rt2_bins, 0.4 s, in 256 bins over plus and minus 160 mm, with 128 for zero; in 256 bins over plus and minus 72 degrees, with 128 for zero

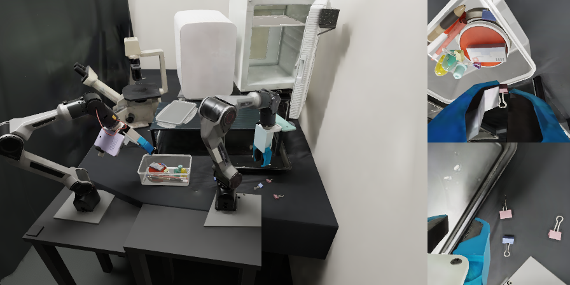R 160 -417 70, 6 -10 -99, -84 -55 0, 33. L 159 44 112, 30 -36 -88, 58 80 -13, 14. Camera -714 -240 786, 81 2 -58, 3 -100 1

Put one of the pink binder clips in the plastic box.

0 128 128 128 128 128 128 192 104 120 101 130 138 133 255
